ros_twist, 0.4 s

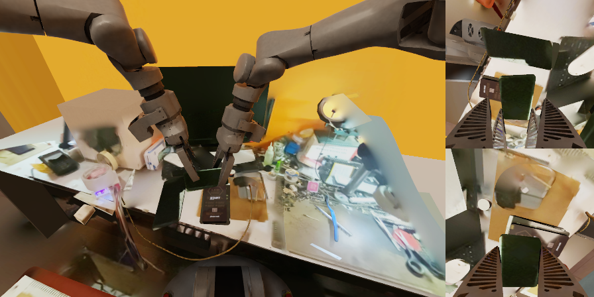R 343 35 99, -7 28 -96, -97 -25 0, 79. L 326 114 150, 6 -30 -95, 97 23 -1, 104. Base. Camera -120 23 508, 84 0 -55, 0 -100 0

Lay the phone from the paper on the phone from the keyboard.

right_twist: {linear: {x: 0.000, y: 0.000, z: 0.000}, angular: {x: 0.00, y: 0.00, z: 0.00}}
right_gripper: {position: 0.069}
left_twist: {linear: {x: 0.007, y: -0.018, z: -0.083}, angular: {x: -0.07, y: 0.00, z: -0.09}}
left_gripper: {position: 0.105}
cmd_vel: {linear: {x: 0.000, y: 0.000}, angular: {z: 0.000}}
